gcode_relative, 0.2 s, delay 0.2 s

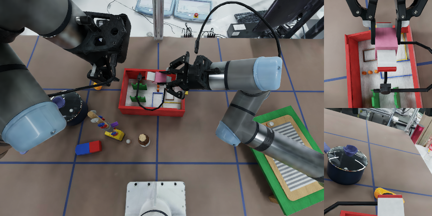R 472 -28 333, 29 80 -53, 94 -13 32, 35. L 467 101 415, 26 -22 -94, -94 14 -30, 87. Camera 188 -20 788, 36 -1 -93, 0 -100 1

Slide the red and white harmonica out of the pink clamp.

T1 G91 G1 X0.0 Y0.0 Z0.0 A0.0 B0.0 C0.0 S0.0
T2 G91 G1 X-0.3 Y1.1 Z0.5 A0.0 B0.0 C0.0 S87.4
